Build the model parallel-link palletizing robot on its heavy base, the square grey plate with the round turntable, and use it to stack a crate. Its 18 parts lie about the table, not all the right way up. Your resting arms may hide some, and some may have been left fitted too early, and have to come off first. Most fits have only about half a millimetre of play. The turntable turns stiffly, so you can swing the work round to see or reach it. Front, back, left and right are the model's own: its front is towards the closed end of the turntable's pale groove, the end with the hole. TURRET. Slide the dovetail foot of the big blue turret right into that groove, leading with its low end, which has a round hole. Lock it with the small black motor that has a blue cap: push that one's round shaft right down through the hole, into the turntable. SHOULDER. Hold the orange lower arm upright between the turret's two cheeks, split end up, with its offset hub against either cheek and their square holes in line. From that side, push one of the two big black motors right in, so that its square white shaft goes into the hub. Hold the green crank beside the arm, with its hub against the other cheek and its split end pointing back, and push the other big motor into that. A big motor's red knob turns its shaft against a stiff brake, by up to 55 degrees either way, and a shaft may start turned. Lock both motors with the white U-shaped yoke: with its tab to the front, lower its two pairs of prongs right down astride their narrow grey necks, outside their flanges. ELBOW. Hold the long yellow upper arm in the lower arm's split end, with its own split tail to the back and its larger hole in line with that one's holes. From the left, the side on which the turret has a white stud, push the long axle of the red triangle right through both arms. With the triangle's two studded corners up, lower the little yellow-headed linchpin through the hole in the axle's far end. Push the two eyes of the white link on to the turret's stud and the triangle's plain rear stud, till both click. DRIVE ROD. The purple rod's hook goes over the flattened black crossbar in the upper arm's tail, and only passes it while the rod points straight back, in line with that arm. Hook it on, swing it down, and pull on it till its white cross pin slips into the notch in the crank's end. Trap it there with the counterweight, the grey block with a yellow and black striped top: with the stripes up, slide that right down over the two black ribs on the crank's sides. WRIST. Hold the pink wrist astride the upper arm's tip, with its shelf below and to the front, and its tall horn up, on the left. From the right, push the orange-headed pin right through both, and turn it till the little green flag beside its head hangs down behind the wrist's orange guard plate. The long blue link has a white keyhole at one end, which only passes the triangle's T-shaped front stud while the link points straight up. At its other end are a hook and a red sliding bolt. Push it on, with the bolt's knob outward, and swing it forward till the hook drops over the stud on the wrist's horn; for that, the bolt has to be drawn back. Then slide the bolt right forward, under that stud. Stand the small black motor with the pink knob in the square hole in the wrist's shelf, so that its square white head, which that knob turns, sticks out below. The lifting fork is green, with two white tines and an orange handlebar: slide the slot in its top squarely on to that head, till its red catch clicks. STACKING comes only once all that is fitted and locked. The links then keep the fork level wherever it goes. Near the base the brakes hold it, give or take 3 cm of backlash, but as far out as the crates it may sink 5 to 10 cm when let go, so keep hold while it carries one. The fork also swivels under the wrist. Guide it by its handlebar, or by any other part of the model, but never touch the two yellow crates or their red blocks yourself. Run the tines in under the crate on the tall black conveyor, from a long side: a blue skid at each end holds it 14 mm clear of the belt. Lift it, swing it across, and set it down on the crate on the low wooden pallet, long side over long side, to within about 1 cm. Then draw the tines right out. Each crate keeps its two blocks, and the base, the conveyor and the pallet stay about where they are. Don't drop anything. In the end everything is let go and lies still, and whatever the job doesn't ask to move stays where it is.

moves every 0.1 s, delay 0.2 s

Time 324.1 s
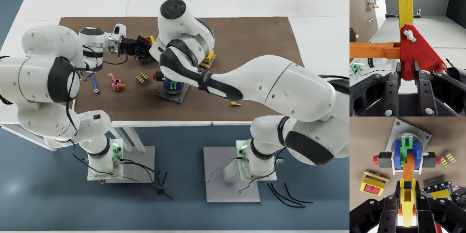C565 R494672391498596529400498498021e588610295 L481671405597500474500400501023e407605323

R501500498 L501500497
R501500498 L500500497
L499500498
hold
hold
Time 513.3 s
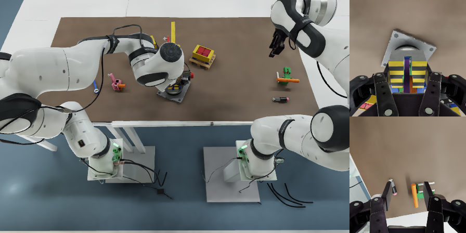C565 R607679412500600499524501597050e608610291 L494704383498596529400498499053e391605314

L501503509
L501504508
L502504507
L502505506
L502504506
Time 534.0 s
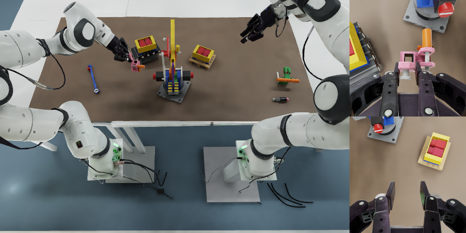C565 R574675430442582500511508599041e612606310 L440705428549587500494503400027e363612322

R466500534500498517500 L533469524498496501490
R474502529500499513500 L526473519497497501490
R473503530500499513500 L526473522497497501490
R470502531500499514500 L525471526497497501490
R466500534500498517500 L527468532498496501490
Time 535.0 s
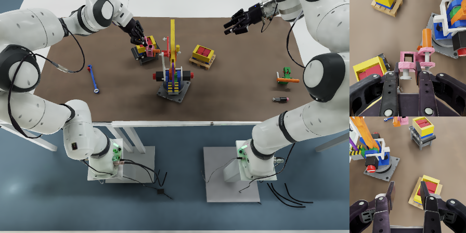C565 R554673443418557500505507600041e609605326 L460692442549587501496503400027e381607334

R473504529500498513500 L513474535
R470503530500498515500 L515473536
R466502532501498517500 L516470540
R474505528500498513500 L511475534
R473506529500499513500 L512476536500499503490
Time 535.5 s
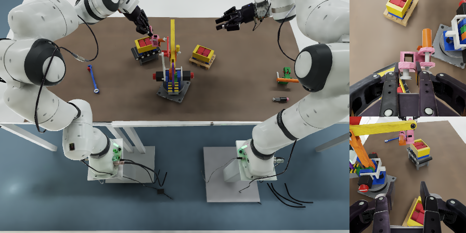C565 R544671449408540499502506600041e606606335 L467685453550587500499501400027e397607340

R470505531501499514500 L514475537500499503490
R465503532501499517500 L514472541
R472505527501499512500 L507477534
R469507528501499513500 L509478535499499503490
R466506530501499515500 L512477535
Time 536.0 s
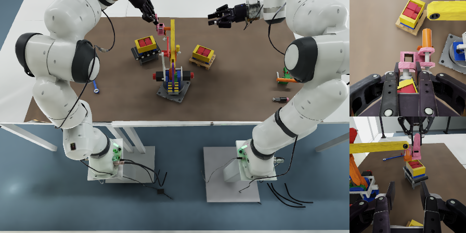C565 R535670455403523499500503600041e602609345 L474677465549587501500501400027e417611346

R464504531501499517500 L514473535
R464507530501499515500 L515474531
R466510528501499512500 L514477524
R470509525501499510500 L514480517498498501490
R476508521500499508500 L510481511498497501490
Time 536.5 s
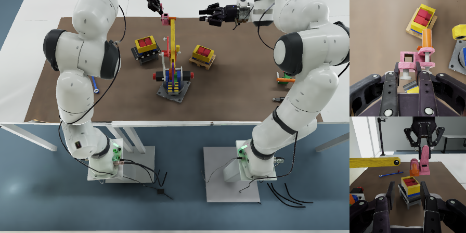C565 R524669462400505499499501600041e598613354 L481672476548588501498502400027e428618355

R480507517500499505500 L508482504498497500490
R483507514500500503500 L505483499497497499490
R484506512 L504484496497497499490
R483506511 L503485494497497499490
R483508511 L503485494497497499490
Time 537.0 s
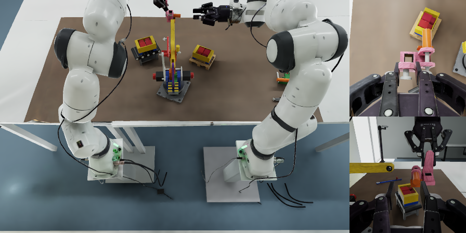C565 R518669465400498498498500600041e596616359 L487671479546589502498503400027e432622360

R483509512 L503485493497497499490
R483511513 L503485493498497499490
R486511513 L501485494498497499490
R489511514 L498485495498496499490
R491511514 L496485496498496499490
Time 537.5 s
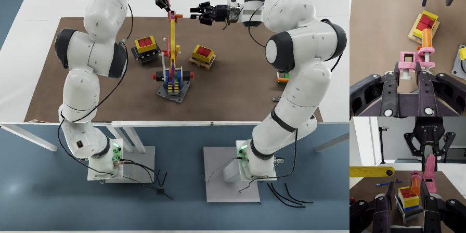C565 R514668465400498497497499600041e595616359 L489671478547588501497503400027e432623359

R492511514 L495485497498496499490
R492512514 L495485497498496499490
R492512514 L495485497498496499490
R493511512 L495486497498497499490
R494508508 L494488496
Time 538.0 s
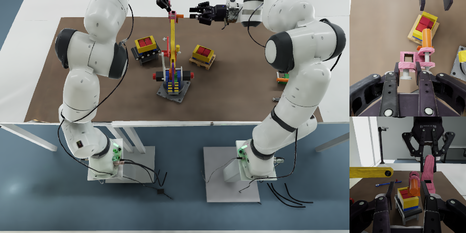C565 R514668465400497498498499600041e594616360 L490670477547588501499502400027e432622359

R497504505 L494492496
L495496496
R502497499 L496500498
R503496497 L498502499
R503497497 L500503499
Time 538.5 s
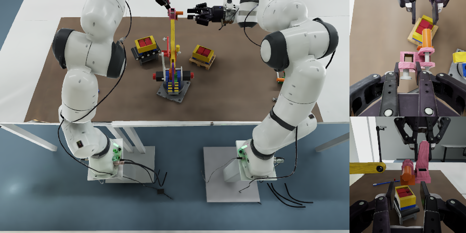C565 R511671469400497498498500600041e593619364 L489666477548588501501501400027e431622359

R503497497 L501503500
R503497497 L501502500
R502497496 L501502500
R502497496
R501498496
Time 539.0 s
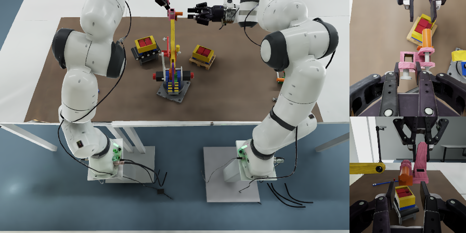C565 R512671469400497499499500600041e593619363 L489667476547588500500500400027e431622359

R501499496
R501500496
R501501496
R501501497
R500501498
